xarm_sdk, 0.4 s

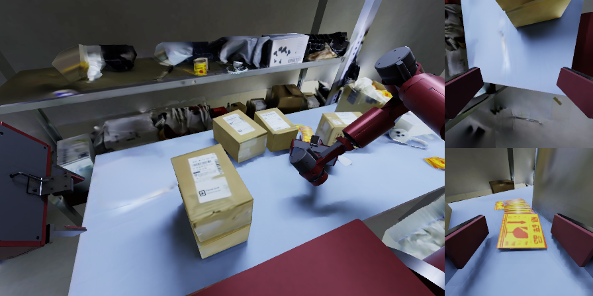R 551 -613 22, 75 -62 -25, -64 -76 -3, 76. L 367 157 249, 30 -25 -92, -95 -1 -31, 92. Base. Head -22 42. Camera 90 -22 556, 69 -27 -67, -37 -93 0
right.set_servo_cartesian([551.3, -612.6, 22.0, -173.1, -75.3, -46.8])
right.set_gripper_position(707)
left.set_servo_cartesian([367.0, 156.6, 248.9, -161.4, -13.9, -94.2])
left.set_gripper_position(848)
base.move(0.0, 0.0, 0.0)
head.move(-21.8, 42.0)

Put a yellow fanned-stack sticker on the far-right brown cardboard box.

right.set_servo_cartesian([550.9, -613.5, 19.2, -173.2, -75.3, -46.7])
right.set_gripper_position(705)
left.set_servo_cartesian([367.0, 156.6, 248.9, -161.5, -13.8, -94.2])
left.set_gripper_position(846)
